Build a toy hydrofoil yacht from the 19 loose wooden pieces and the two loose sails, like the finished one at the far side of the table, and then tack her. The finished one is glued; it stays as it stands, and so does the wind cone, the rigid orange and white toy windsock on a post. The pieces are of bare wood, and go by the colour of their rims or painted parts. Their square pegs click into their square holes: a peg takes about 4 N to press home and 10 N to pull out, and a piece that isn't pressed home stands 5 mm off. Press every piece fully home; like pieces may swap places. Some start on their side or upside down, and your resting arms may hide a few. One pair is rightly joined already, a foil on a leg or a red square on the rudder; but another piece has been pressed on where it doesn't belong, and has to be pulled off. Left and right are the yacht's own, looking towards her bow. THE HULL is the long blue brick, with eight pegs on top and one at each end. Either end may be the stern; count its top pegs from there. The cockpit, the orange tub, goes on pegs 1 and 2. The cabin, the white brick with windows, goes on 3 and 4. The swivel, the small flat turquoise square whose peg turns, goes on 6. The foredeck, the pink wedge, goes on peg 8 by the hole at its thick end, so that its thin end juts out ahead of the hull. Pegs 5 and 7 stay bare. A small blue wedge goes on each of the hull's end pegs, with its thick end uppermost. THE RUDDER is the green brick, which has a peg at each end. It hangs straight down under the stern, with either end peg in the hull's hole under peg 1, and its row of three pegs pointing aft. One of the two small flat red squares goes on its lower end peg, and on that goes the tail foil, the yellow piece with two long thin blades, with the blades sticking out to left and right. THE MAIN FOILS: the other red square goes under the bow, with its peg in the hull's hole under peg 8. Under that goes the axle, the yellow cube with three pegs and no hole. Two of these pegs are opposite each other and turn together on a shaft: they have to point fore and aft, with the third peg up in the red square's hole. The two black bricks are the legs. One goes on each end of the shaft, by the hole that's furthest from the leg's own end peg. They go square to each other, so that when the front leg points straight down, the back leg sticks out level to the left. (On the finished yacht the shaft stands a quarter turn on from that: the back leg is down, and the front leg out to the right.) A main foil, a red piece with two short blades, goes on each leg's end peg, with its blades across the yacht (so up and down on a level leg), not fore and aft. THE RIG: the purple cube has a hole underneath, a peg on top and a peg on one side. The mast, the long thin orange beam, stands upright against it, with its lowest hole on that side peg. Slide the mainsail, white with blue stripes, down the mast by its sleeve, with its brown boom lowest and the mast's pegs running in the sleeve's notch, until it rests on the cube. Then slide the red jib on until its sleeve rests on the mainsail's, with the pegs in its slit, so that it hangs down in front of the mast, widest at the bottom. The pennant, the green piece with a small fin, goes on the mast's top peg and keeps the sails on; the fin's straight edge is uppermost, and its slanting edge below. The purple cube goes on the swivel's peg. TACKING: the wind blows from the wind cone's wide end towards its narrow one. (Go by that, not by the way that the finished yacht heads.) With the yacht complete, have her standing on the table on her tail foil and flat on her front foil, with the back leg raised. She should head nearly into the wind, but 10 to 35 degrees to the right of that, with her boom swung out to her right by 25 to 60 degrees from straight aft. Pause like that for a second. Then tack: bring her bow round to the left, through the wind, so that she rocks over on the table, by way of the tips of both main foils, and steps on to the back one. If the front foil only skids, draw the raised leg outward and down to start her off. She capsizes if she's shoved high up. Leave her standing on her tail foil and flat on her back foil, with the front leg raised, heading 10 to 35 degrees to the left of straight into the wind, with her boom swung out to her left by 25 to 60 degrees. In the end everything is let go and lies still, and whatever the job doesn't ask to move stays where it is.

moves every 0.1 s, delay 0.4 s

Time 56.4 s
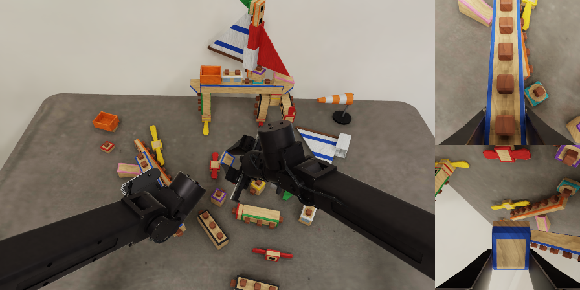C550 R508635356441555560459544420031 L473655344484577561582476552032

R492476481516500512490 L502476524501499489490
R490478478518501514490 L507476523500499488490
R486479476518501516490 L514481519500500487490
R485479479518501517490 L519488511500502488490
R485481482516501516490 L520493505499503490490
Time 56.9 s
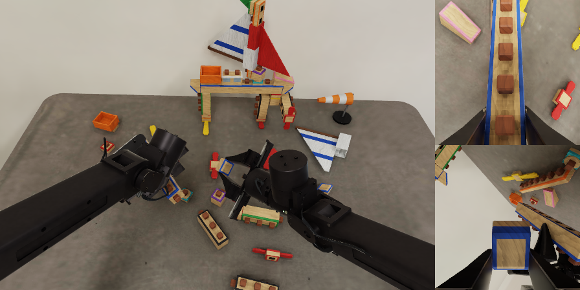C550 R507628346437535569453554430031 L472647356496582557574464557032

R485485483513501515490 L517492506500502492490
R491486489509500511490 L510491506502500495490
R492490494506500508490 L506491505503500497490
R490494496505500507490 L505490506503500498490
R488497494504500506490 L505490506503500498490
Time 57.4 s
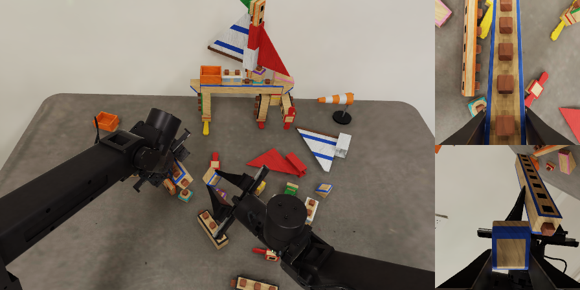C550 R500626337434506575441557443031 L480645361513584553568454557032

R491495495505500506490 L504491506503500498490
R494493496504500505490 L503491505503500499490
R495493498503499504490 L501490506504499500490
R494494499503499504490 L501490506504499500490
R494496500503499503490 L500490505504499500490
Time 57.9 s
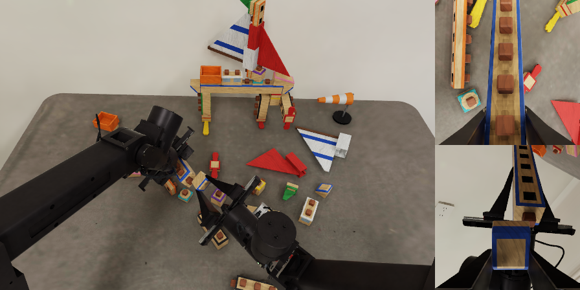C550 R495627335435497576436555447031 L482645361517584551566452557032

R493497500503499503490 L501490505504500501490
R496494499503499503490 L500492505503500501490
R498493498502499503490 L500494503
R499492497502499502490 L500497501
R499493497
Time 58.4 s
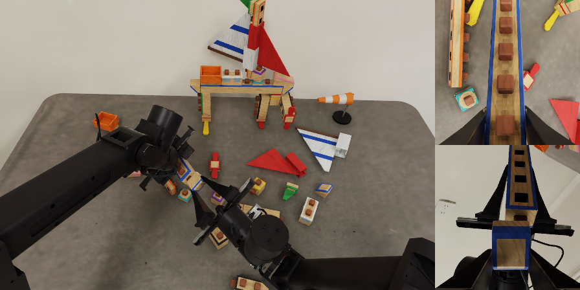C550 R493628337435494575435555448031 L482644362518584552566451557032

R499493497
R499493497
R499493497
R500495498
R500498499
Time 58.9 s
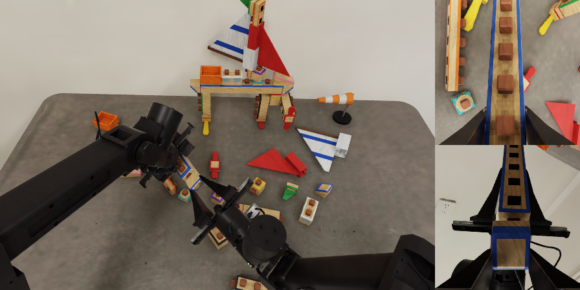C550 R492628337435494575434554448031 L482643363517583553566450556032

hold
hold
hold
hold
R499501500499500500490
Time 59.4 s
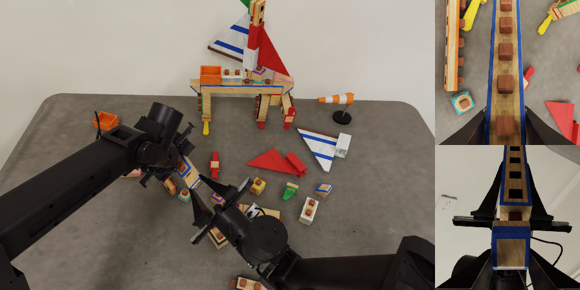C550 R492626336434492575434554448031 L482642362517583553566450556032

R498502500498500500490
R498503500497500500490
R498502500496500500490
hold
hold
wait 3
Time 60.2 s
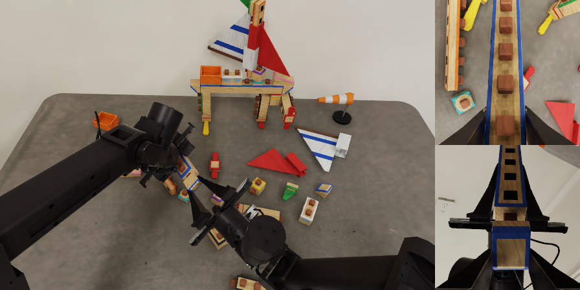C550 R491627336434494575434552446031 L482643362517583553566450556032

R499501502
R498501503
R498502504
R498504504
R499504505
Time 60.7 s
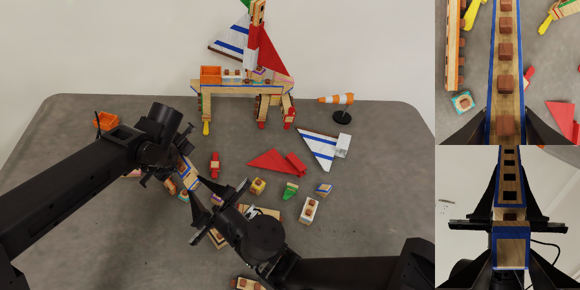C550 R491627336434494575434552446031 L482642362517583553566450556032

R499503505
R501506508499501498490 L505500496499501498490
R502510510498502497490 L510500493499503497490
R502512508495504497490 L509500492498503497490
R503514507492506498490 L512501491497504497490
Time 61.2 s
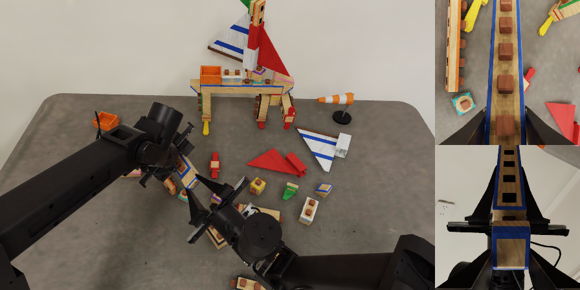C550 R490628337435494575434552446031 L482642363516583554566451556032

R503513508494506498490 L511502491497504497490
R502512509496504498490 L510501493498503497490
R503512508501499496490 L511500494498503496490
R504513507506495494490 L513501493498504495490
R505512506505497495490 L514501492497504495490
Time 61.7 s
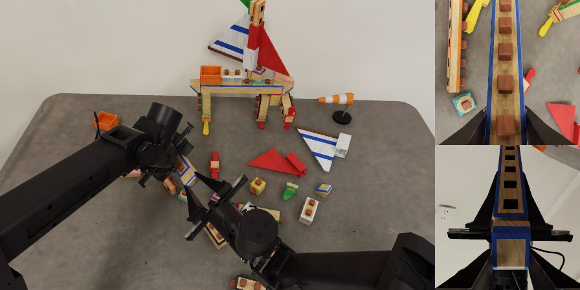C550 R490628339436497577432550446031 L481642362516583554567451556031

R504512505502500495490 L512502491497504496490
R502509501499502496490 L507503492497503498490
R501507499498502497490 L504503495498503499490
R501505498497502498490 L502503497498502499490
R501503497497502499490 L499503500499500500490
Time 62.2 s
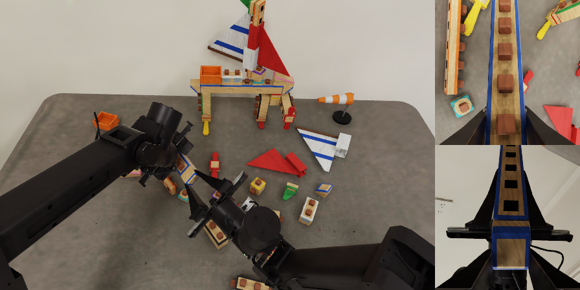C550 R490628340432492573435553445031 L482642363516582555565449556031

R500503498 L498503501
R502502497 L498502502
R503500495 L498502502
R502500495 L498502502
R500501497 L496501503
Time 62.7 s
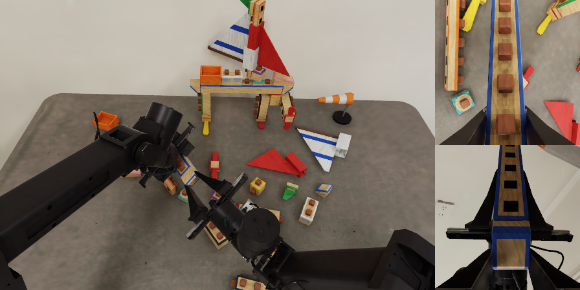C550 R490628339434494575434552446031 L482642362518583554567450555031

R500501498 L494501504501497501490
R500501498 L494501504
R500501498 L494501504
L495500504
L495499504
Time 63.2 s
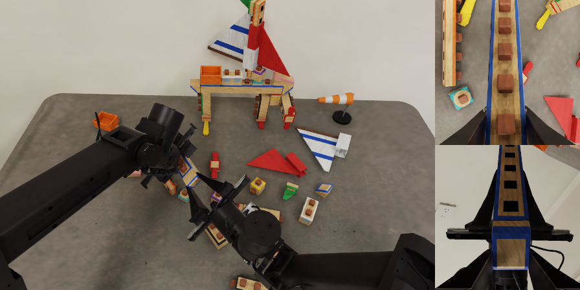C550 R491628338435495576433551446031 L484642361519583553567450555031

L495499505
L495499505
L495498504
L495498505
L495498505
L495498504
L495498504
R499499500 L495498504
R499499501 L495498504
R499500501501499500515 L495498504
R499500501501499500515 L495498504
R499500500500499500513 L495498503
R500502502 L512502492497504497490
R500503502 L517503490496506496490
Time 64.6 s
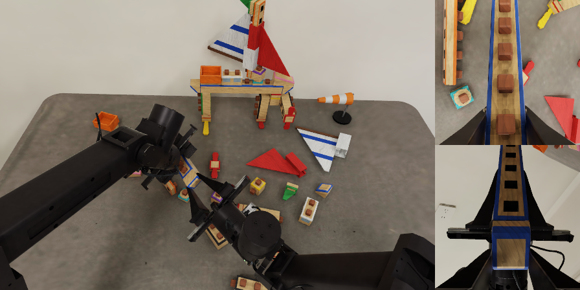C550 R491628338435496576433552446032 L484643361519583552566450555031

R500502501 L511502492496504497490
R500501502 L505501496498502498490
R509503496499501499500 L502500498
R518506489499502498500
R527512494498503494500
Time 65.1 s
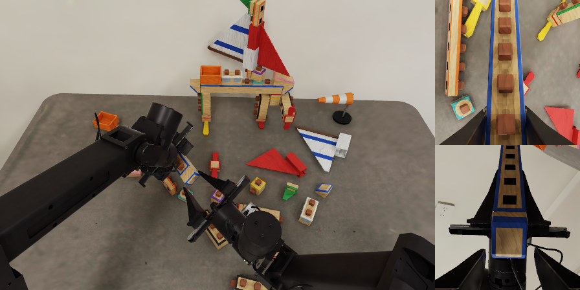C550 R491628338434495575434552446044 L482642363516582554566450556031

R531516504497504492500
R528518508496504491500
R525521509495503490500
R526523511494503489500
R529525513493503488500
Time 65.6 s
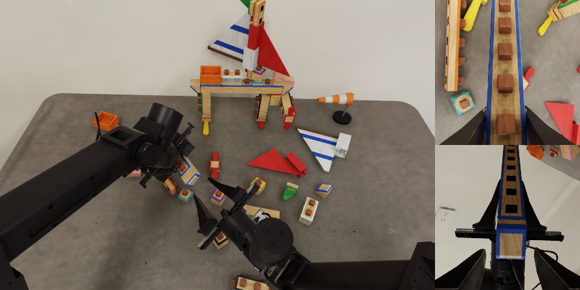C550 R501633337438503578435554446044 L482643362517583554566450556031

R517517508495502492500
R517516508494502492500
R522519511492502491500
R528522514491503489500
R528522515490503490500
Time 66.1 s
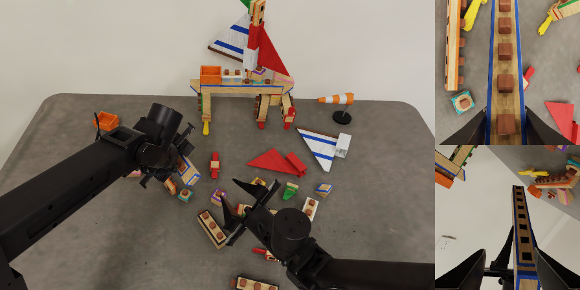C550 R512642341443518580441558444044 L482642362517583554566450556031

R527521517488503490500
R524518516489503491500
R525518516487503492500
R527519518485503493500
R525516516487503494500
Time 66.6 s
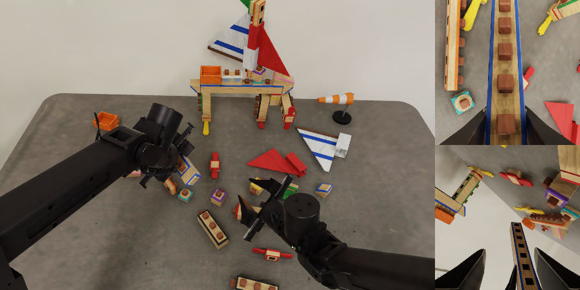C550 R525651349452539578446557438044 L482642362517583554566450556031

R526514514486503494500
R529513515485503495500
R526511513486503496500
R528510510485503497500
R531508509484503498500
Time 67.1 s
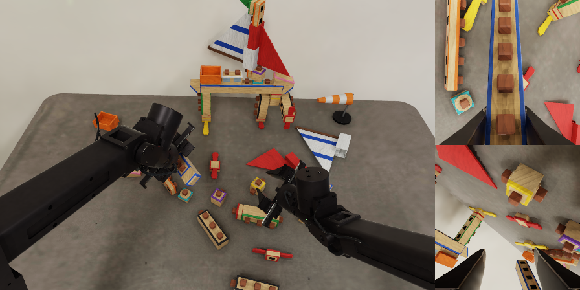C550 R535656357459556571447549431044 L482642362517583554566450556031

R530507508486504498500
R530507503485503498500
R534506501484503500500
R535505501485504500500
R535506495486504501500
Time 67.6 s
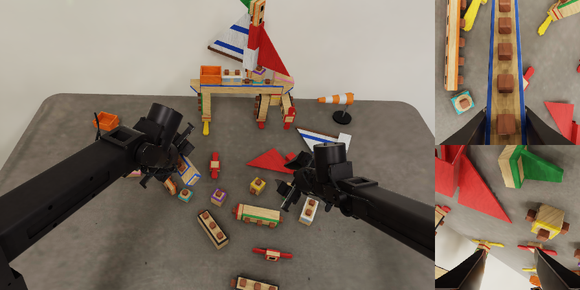C550 R551658364465573559443533425044 L482642362517583554566450556031

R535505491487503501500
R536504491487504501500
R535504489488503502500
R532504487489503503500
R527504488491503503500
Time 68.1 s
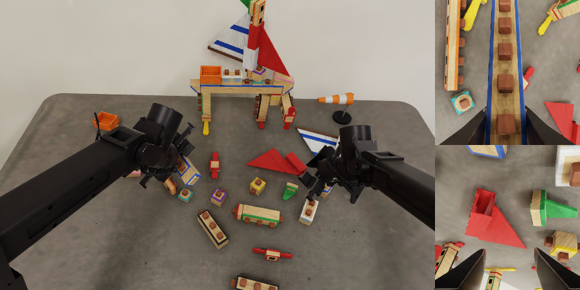C550 R566659364467582547437518424044 L482642362517583554566450556031

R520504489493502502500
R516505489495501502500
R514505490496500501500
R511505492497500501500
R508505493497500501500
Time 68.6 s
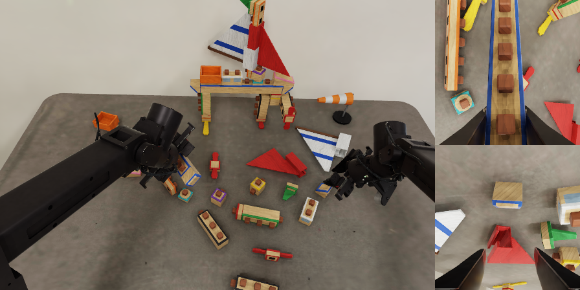C550 R581659360465586537433505426044 L482642362517583554566450556031

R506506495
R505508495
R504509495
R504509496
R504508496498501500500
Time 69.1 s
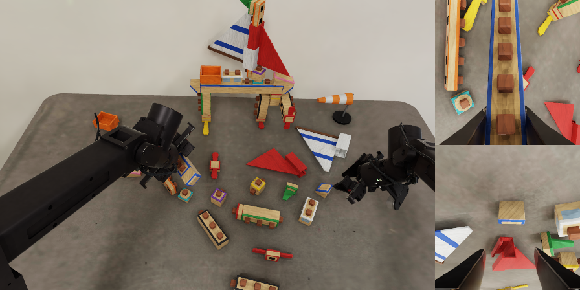C550 R586660358464586536432503426044 L482642362517583554566450556031

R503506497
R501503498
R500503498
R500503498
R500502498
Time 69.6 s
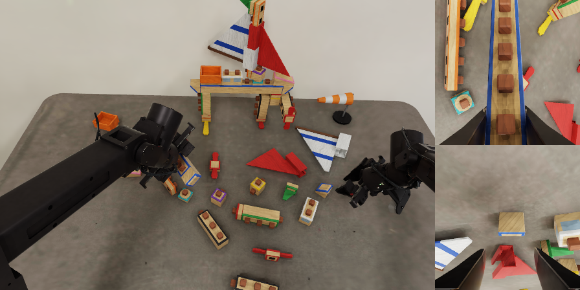C550 R587663357464586535432501427044 L482642362517583554566450556031

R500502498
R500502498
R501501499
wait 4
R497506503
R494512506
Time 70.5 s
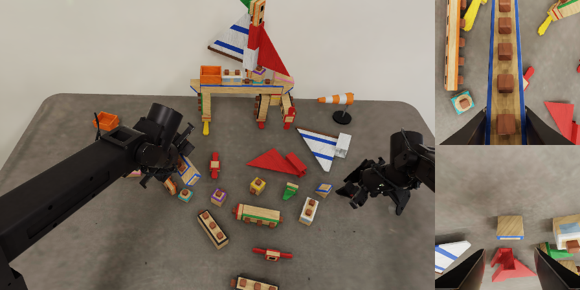C550 R587664356464587534432500427044 L482642362517583554566450556031

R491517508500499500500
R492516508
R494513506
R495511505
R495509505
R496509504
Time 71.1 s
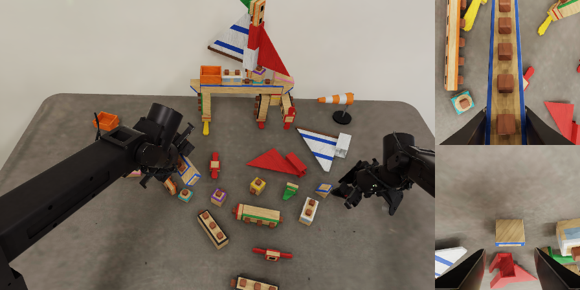C550 R585669358463587533432499426044 L482642362517583554566450556031

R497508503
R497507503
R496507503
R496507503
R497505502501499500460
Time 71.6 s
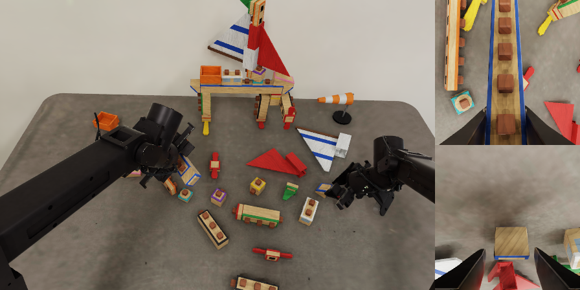C550 R583673360463587534432500426044 L482642362517583554566450556031

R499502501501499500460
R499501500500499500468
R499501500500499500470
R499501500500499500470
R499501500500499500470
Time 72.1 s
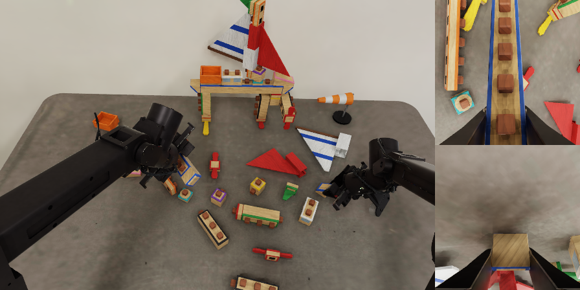C550 R582675361463586534432500426031 L482642362517583554566450556031

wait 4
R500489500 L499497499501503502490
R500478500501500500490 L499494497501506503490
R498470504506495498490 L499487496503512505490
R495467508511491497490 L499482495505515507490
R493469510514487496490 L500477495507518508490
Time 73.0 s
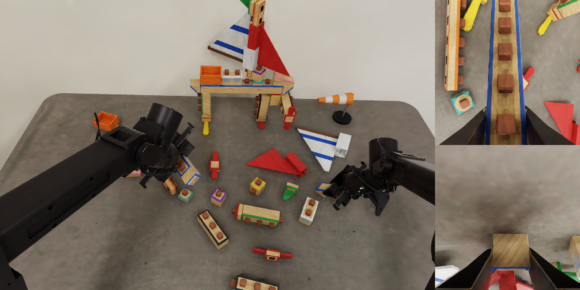C550 R582675361463587533433500426031 L482642362517582554566450555031

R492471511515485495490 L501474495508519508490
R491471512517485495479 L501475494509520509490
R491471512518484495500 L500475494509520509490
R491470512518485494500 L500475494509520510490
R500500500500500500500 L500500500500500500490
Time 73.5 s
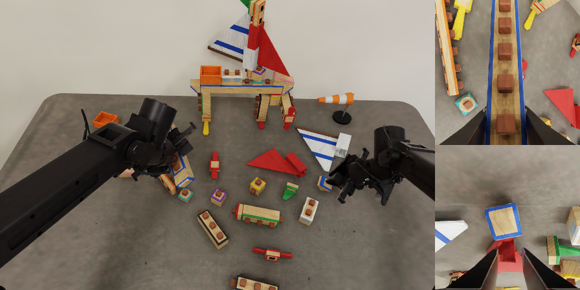C550 R580663364462584540444513418002 L482634360522580556581453535031

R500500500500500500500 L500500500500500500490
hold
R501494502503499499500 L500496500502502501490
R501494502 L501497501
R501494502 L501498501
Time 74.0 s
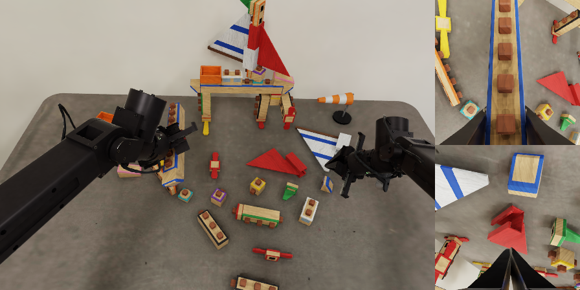C550 R578658366460580544456526414000 L482628358526577558588457519031

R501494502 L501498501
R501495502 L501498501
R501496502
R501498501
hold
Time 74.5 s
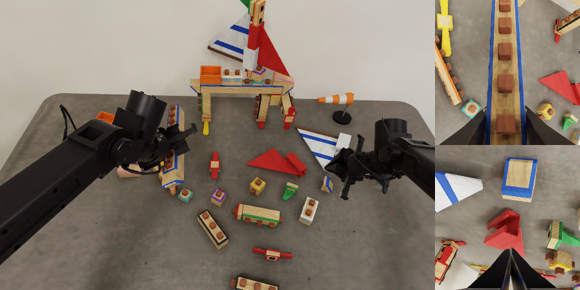C550 R578657367460580545457527414000 L482628358526577559589457517031

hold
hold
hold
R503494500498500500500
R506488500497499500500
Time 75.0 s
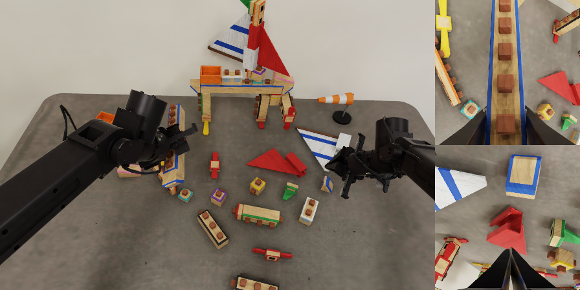C550 R578656367460579546457528414000 L482627358526576559589457516031

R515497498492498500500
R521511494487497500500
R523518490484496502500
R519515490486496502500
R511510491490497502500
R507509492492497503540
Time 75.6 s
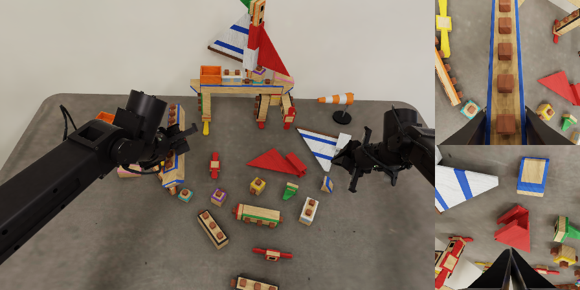C550 R583654368461583540458523412000 L482627358526576559589457516031

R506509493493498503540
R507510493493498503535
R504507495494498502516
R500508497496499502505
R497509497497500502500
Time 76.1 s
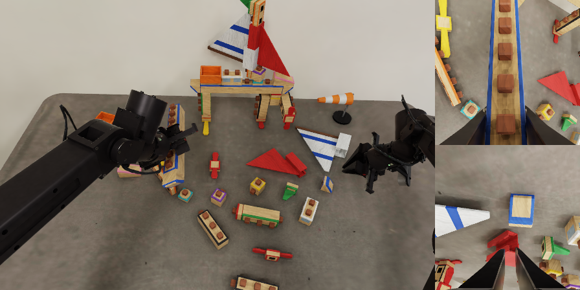C550 R591658365457586527462509408029 L482627358526576559589457516031

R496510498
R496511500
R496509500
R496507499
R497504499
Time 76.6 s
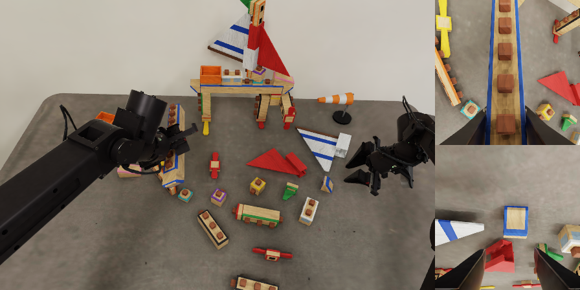C550 R592661364455586522463505407044 L482627358526576559589457516031

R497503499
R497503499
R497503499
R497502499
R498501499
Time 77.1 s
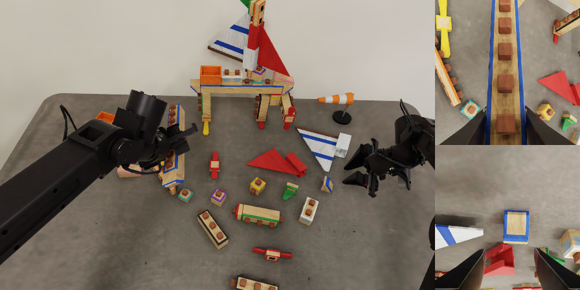C550 R591663364455586522463505407044 L482627358526576559589457516031

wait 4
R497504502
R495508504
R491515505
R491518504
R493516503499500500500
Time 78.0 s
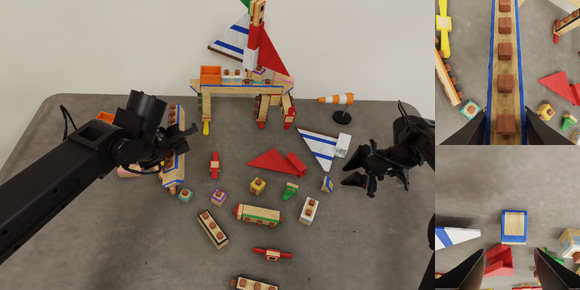C550 R590664364454586521463503407044 L482627358526576559589457516031

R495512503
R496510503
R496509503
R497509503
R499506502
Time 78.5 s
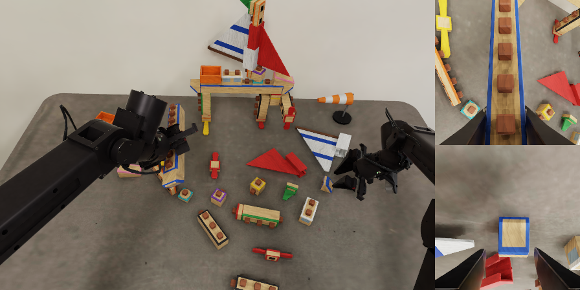C550 R586671366453586520463501407044 L482627358526576559589457516031

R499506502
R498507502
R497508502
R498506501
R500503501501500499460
